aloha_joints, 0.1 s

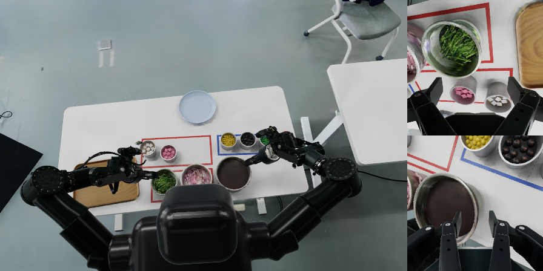R joints 88 -55 -28 88 -59 42 6, 336 -264 144, 9 36 -93, 33 -89 -31, 46. L joints -111 43 43 -114 21 -17 24, 301 190 168, 18 -20 -96, 16 97 -17, 87. Camera -36 -47 1313, 40 -1 -91, -7 -100 -2
[-1.934, 0.754, 0.759, -1.994, 0.374, -0.291, 0.417, 0.98, 1.539, -0.962, -0.487, 1.537, -1.031, 0.729, 0.113, 0.52]

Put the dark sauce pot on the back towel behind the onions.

[-1.934, 0.754, 0.759, -1.994, 0.374, -0.291, 0.417, 1.00, 1.490, -0.914, -0.496, 1.522, -1.021, 0.673, 0.100, 0.52]
